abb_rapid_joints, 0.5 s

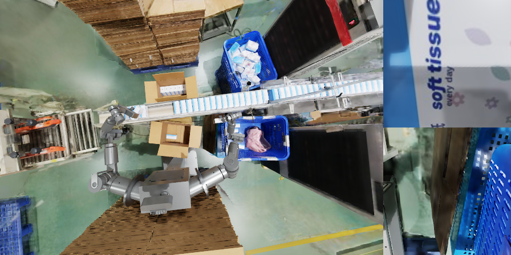R joints 132 -47 -85 -100 37 144 14, 425 -529 372, 2 2 -100, 0 -100 -2, 77. L joints 9 66 -31 -77 -68 117 -25, 587 326 497, 7 -4 -100, -59 -81 -1, 55. Camera 336 -214 1592, 4 -1 -100, -10 -99 0
T_ROB_R: MoveAbsJ [131.6,-47.1,-85.0,-100.2,37.0,143.6,14.2], vmax, fine, tool0;
T_ROB_R: g_MoveTo 76.7;
T_ROB_L: MoveAbsJ [9.1,66.0,-31.2,-76.8,-68.4,116.9,-25.1], vmax, fine, tool0;
T_ROB_L: g_MoveTo 55.0;

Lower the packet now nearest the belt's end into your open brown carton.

T_ROB_L: MoveAbsJ [3.3,90.3,-9.8,-86.9,-83.2,105.7,-8.3], vmax, fine, tool0;
T_ROB_L: g_MoveTo 43.9;
